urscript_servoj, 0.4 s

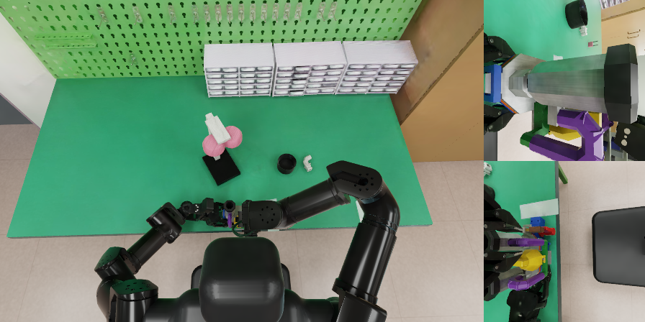R joints -105 -25 127 -131 15 20 60, 324 -30 171, 25 0 -97, 0 100 0, 27. L joints -20 37 -55 -75 22 -11 -48, 379 32 26, 2 -91 -41, -100 -3 0, 56. Camera 28 -7 1248, 45 0 -89, 0 -100 0
servoj([-1.8253, -0.4302, 2.2215, -2.2934, 0.2629, 0.3437, 1.0388]) # right
rq_move(190) # right
servoj([-0.3461, 0.6383, -0.9645, -1.3112, 0.3770, -0.1858, -0.8446]) # left
rq_move(122) # left

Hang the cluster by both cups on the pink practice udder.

servoj([-1.9346, -0.5653, 2.2830, -2.3532, 0.3649, 0.2613, 1.0042]) # right
rq_move(187) # right
rq_move(154) # left
